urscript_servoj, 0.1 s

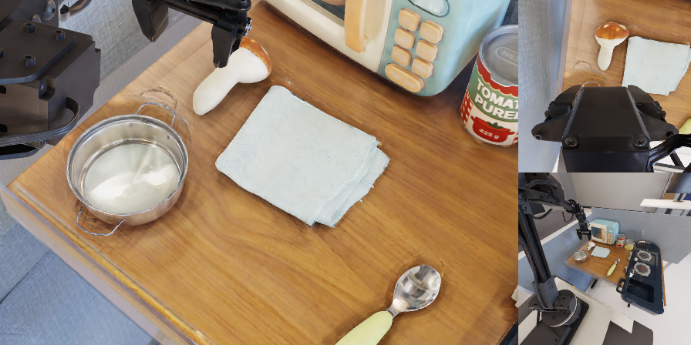R joints 25 24 -6 0 71 9, 346 162 113, 0 0 -100, 25 -97 0, 56. Camera 39 -177 613, 41 36 -84, 66 -75 0
servoj([0.4314, 0.4202, -0.1072, 0.0000, 1.2424, 0.1641])
rq_move(2)

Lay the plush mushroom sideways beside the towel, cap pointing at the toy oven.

halt
